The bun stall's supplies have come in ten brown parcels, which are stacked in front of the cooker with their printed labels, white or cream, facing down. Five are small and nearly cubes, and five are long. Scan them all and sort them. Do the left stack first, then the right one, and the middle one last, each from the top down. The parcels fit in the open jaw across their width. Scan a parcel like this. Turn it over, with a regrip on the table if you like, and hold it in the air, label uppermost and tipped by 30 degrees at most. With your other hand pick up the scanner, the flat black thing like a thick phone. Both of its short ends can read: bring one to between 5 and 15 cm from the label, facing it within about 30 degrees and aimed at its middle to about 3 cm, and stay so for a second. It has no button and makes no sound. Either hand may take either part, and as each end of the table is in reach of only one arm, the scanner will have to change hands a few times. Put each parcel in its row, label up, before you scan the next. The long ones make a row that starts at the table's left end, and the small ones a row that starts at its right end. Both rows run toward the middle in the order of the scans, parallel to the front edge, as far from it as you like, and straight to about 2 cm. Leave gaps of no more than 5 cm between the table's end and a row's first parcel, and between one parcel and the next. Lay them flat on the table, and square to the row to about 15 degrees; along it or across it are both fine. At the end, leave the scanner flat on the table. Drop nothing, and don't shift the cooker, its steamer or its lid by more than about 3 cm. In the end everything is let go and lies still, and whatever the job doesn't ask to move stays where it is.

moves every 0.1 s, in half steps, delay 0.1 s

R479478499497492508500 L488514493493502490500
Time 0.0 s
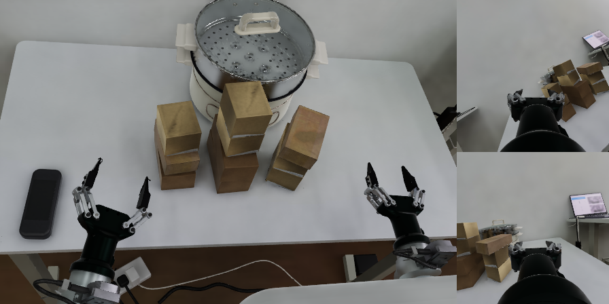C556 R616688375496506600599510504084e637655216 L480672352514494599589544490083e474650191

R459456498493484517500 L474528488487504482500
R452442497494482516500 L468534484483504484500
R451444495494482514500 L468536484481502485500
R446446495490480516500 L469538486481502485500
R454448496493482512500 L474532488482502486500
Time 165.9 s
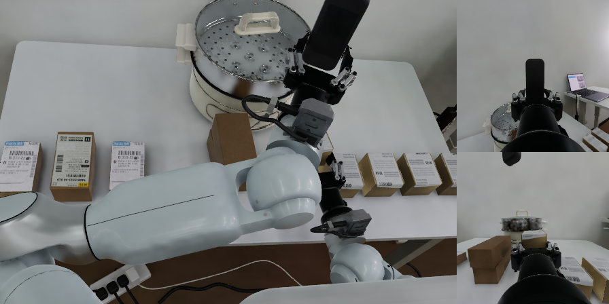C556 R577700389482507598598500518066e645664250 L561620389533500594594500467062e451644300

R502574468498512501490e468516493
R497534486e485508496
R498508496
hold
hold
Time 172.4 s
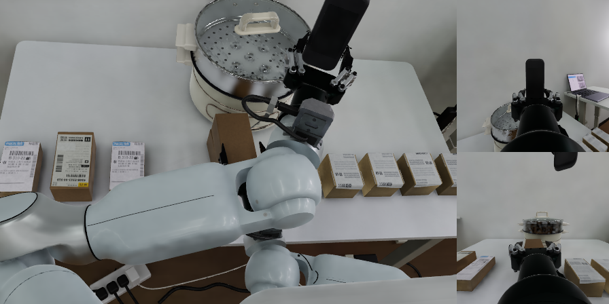C556 R536690383486511598599500514082e633666288 L561620389533500594594500467062e451644300

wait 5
R498506501
R498512501
R500514500
R500516500
R499516498
R499518498
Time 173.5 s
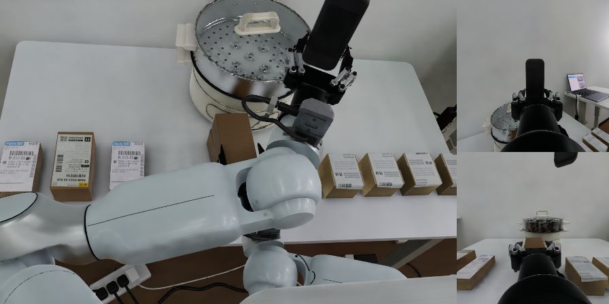C556 R536693384486510598599501514082e632666288 L561620389533500594594500467062e451644300

R499516498
R499516498e496506487
R499516498e496506487
R502518499
R502516499
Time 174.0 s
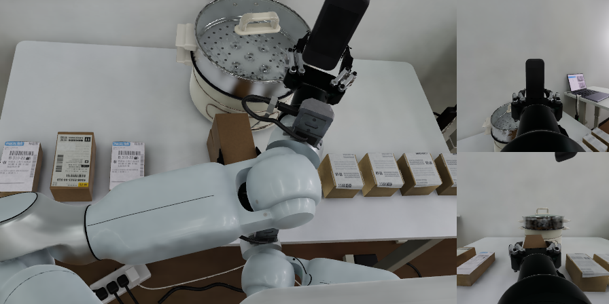C556 R536697384485511598599500515082e631667287 L561620389533500594594500467062e451644300

R502516499
R502516499
R499516498
R499516498
R499516498
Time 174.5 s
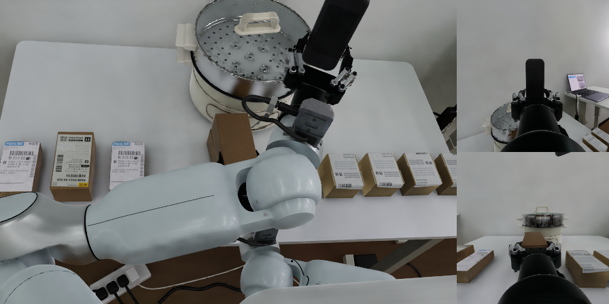C556 R536700384486510598599501514082e630667286 L561620389533500594594500467062e451644300

R499516498
R499516498
R499516498
R499518498500498500500
R498516496
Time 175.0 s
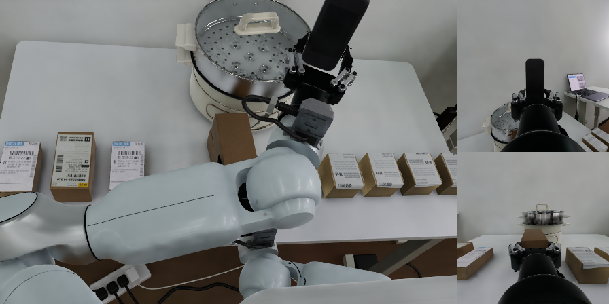C556 R536704384486511598599501514082e629668286 L561620389533500594594500467062e451644300

R501510497
R499504498
hold
hold
R499500498500500500460 L480510501
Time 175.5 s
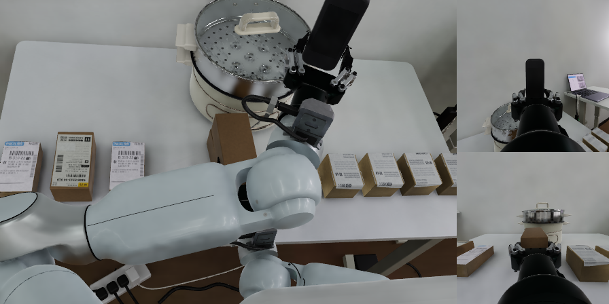C556 R536705384485510598599501515082e629668286 L561620389533500594594500467062e450644299

R499500498500500500460 L458520500
R499474498501498497460 L443528501
R497448499501496497460 L445526500
R489444501508484494460 L445526502
R485454505514472489460 L445526502
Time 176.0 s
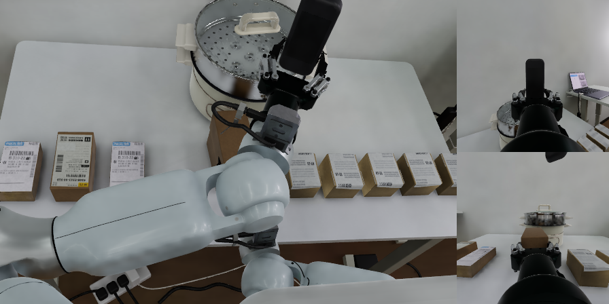C556 R534700383481510598598499519073e632667287 L550625389533500594594500467062e441641292

R485466505515468484490 L445526500
R487464506514468482490 L445524500
R486462507515468484490 L445524500
R486462509515468484490 L445526502
R486462509516470483490 L444528503
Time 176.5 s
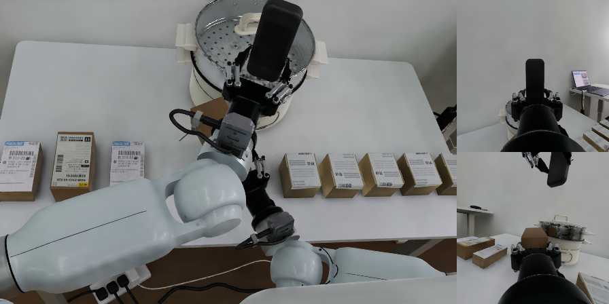C556 R527693382454505589587484546073e643658293 L537632390534500594594500466062e430636282

R486460507517470485490 L442528504
R484462508515468486490 L453522503
R484462508515468486490 L463516502
R496470511541482456490 L470514501
R505482511568494429490 L468514502
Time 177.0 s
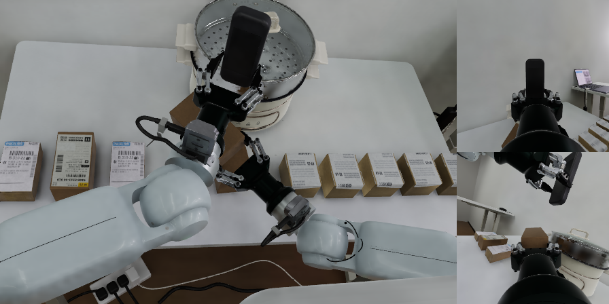C556 R522686382432503573567461563072e651648301 L527637390534500594594500466062e424631274

R504488505544498458490 L481510502
R502488504537498466490 L483508502
R503494505546500453490 L482506500
R503490505544500454490 L477510502
R502486504526500476490 L486506503
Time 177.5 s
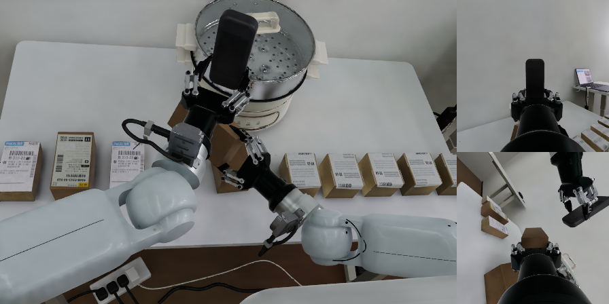C556 R522686383431503573535414536072e652643307 L522639390534500594594500466062e421629271

R499488503524498477490 L487504502
R502492504534498466490 L485504501
R502490504540498463490 L481508502
R500490504538498464490 L481508502
R499492503552498446490 L487504502
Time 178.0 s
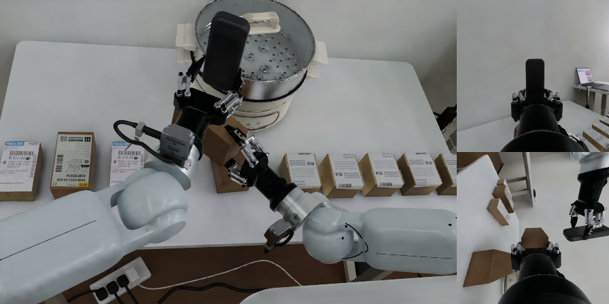C556 R522685383431502573510401512072e652640311 L520641390533500594594500467062e420628270

R496488502570498428490 L494502501
R491482500575494426490
R491484500575494426490
R505492506581500419490e514532460
R514498506591502409490e506510486
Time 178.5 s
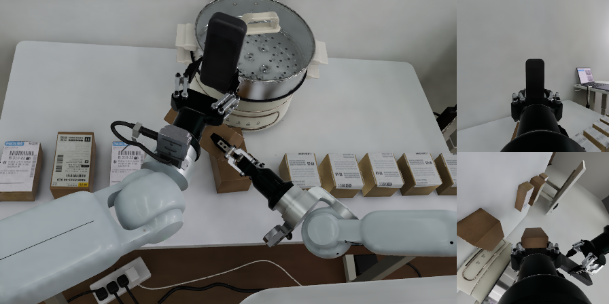C556 R520685382429503571454422457072e651636315 L519642390533500594594500467062e420627269

R513490509601502402490e500496504
R510482511606500398490
R507476510579502429490
R503464510550500465490
R495476503513498494490e503506492
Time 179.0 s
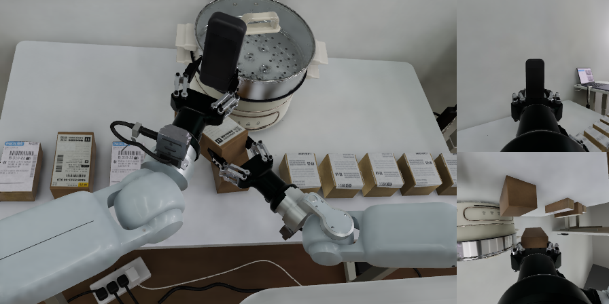C556 R523686383432504573427497432072e651636315 L518641390533500594594500467062e420627269

R496492500e505510487
R502494499
R502496499
R500494500
R501494502
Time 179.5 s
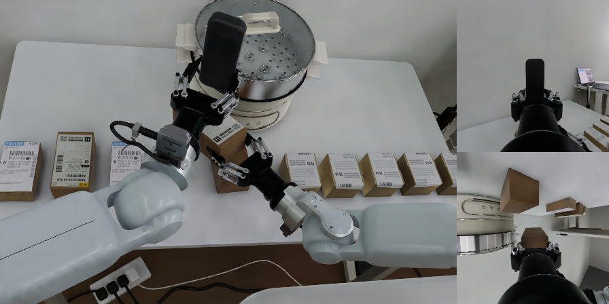C556 R522685383431503573427500431072e651637314 L518641390533500594594500467062e420627269

R501494502
R501496502
hold
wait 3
R474510497494514496490
R450518493485528492490
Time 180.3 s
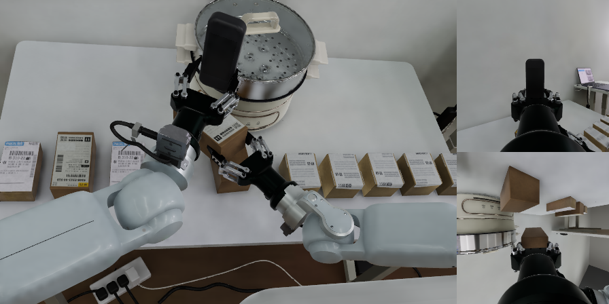C556 R522684383431502573427500431072e651637314 L518641390533500594594500467062e420627269

R422518476482528495490
R418520473482526495490
R432536479479528494490
R440542482480528496490
R452552483481530494490
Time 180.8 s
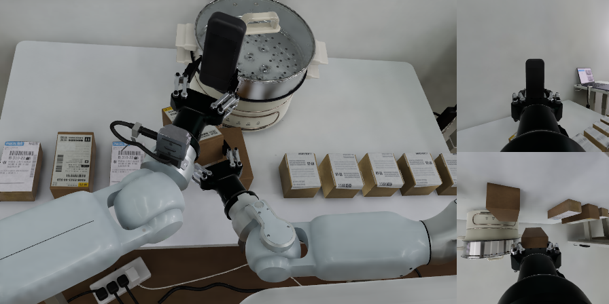C556 R511692383458521588410499457072e630650316 L518641390533500594594500467062e420627269

R459560484480530492490
R464564486484524494490e410550461
R470562488489516496490e428544457
R486566485492510497514
R494560483
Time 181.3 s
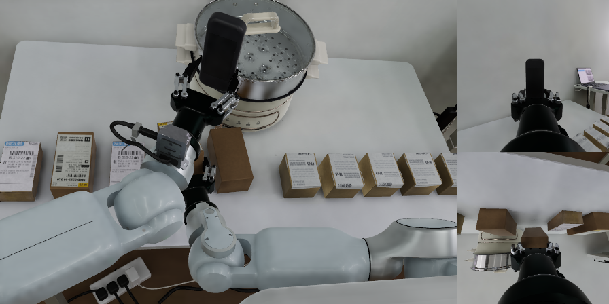C556 R505707382479533592403500478073e610660310 L518641390533500594594500467062e420627269

R498550481
R502550477499498498494
R499534480499498498492e498516472
R503530483498500496494e498518472
R504534480
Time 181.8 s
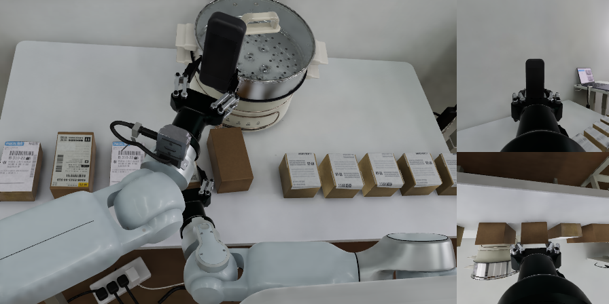C556 R505715379479533592402500478077e607664306 L518641390533500594594500467062e420627269

R503540479
R503538479
R504540476494498496500
R504542476495498498500
R506542475494498496500e499514476
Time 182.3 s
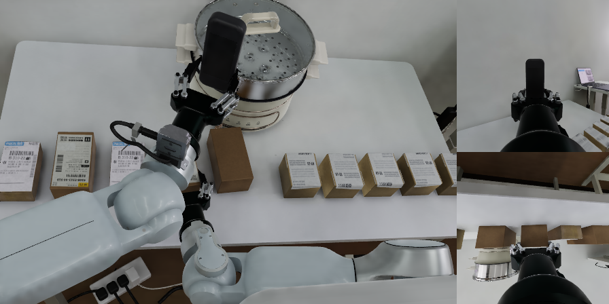C556 R505717379479532593402499479077e606665303 L518641390533500594594500467062e420627269

R505546473493498495500e499514474
R506546471494500496507
R507544472494500496500
R506540475494500496500
R505534478494500496500
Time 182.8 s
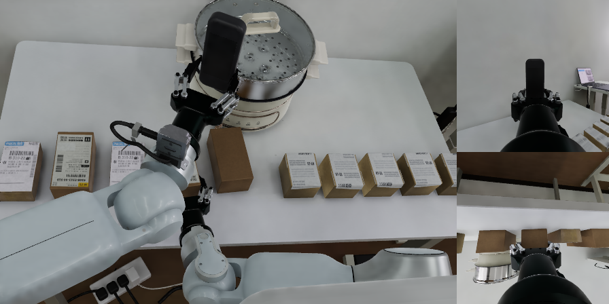C556 R505720378479531593402498479078e606667300 L518641390533500594594500467062e420627269

R504528480496498495500
R505526482496498495500
R504524485496500495500
R505522487496500495500
R505520487
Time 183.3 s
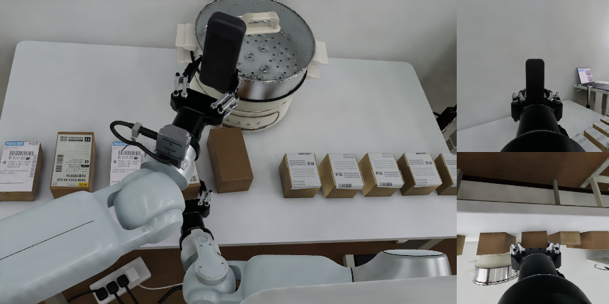C556 R505722376479532592402499478077e606667300 L518641390533500594594500467062e420627269

R505520487
R505520487
R504518489
R504516489
R504516489
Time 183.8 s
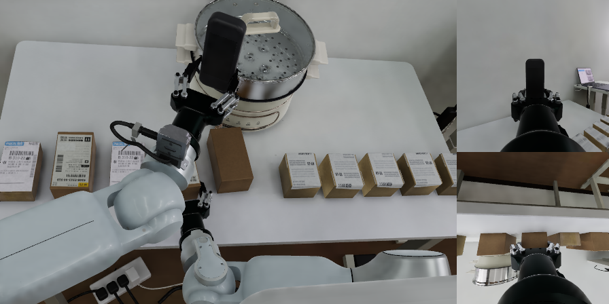C556 R505722376479533592402499478077e606667300 L518641390533500594594500467062e420627269

R505514491
R503514492
R503514492
R503512492
R503512492
R504510494
R504510494
R502508495
R502508495
R502508495497500499514
R502508495497500499506
hold
R501492506
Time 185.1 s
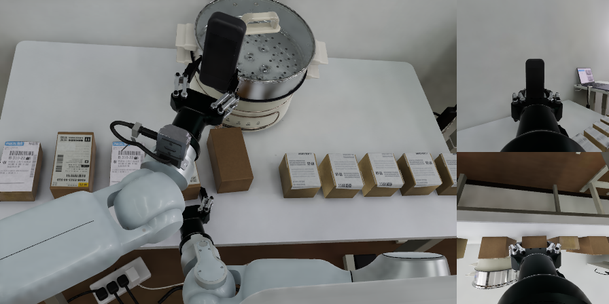C556 R506725374480535591402500478082e606667299 L518641390533500594594500467062e420627269

R501492506
R501494506
R499460498
R500428491
R498398492
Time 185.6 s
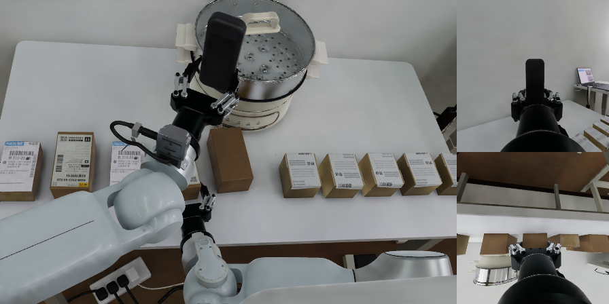C556 R506720374480535591402501478082e607667300 L518641390533500594594500467062e420627269

R502390495
R501384497e521498501
R500384496e514502493
R527404500502502504500
R549420510504500505500
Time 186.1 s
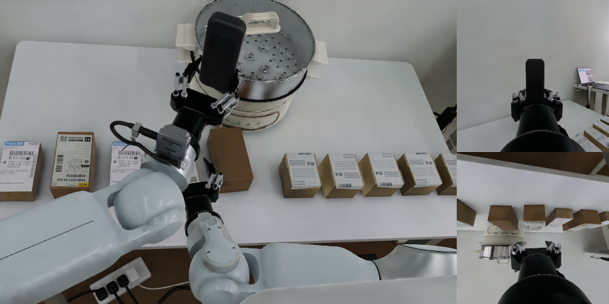C556 R507696372480535592402501478082e612666301 L518641390533500594594500467062e420627269

R565474520505502502500
R569518522504502500500e559504467
R557538517504502498500e550510456
R558552510
R554556511502502499500
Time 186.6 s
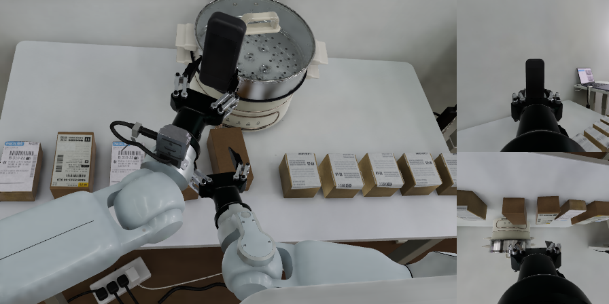C556 R520690376480530593402500479082e625665297 L518641390533500594594500467062e420627269

R556554515
R539542508502502499500
R529532506e518504478
R524532504e515504477
R529532504502502499500
